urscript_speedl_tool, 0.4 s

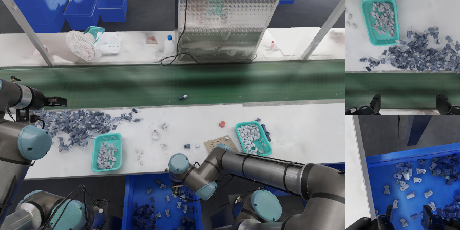R 29 994 235, 0 100 0, -12 0 -99, 51. L -467 618 450, -1 88 48, -100 1 -4, 87. Camera 1047, 1 84 55, 100 -1 0

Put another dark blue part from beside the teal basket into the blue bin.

speedl(in_tool([-0.003, -0.140, -0.017, 0.00, 0.00, 0.49]), a=5) # right
rq_move(107) # right
speedl(in_tool([0.000, 0.000, 0.000, 0.00, 0.00, 0.00]), a=5) # left
rq_move(0) # left
